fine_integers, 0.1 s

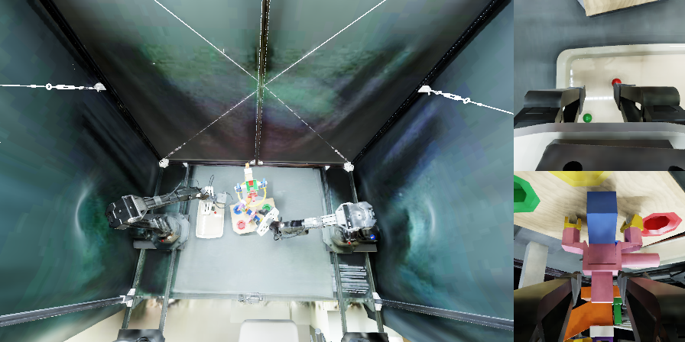R 75 4 115, 44 57 -70, -79 61 0, 32. L 136 237 62, -1 -25 -97, -100 1 1, 29. Camera -218 19 1240, 44 -2 -90, 1 -100 2
7463,385,11450,-10563,21378,4424,3162,13571,23685,6212,20748,-20884,2566,2911

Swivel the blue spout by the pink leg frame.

7621,943,11898,-10377,21379,4634,3246,13577,23687,6213,20743,-20874,2588,3018
